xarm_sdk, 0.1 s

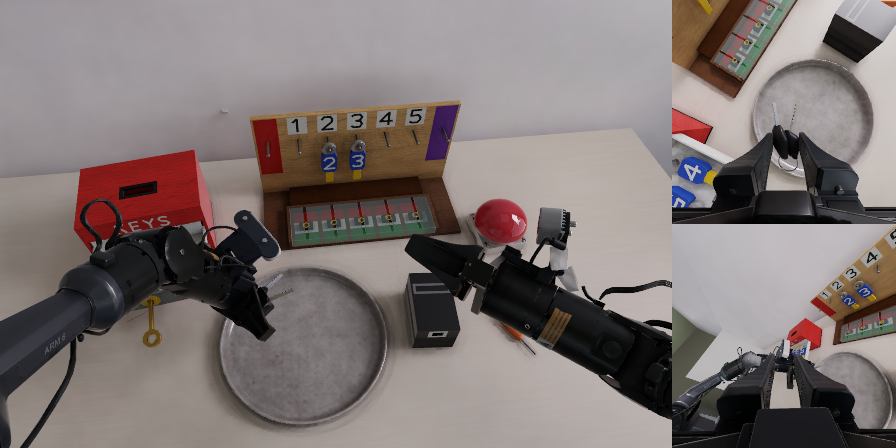R 285 -102 287, 67 74 -5, 36 -39 -85, 25. L 349 100 105, 24 -34 -91, -84 -54 -2, 35. Camera 14 24 698, 61 -7 -79, -12 -99 0
right.set_servo_cartesian([284.8, -102.3, 287.0, -93.6, -31.5, -40.5])
right.set_gripper_position(214)
left.set_servo_cartesian([348.9, 99.6, 104.7, -178.5, -24.7, -58.2])
left.set_gripper_position(299)

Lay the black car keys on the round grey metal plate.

right.set_servo_cartesian([285.0, -102.4, 287.2, -93.6, -31.4, -40.5])
right.set_gripper_position(217)
left.set_servo_cartesian([316.5, 57.3, 64.9, -179.4, -24.2, -68.5])
left.set_gripper_position(0)
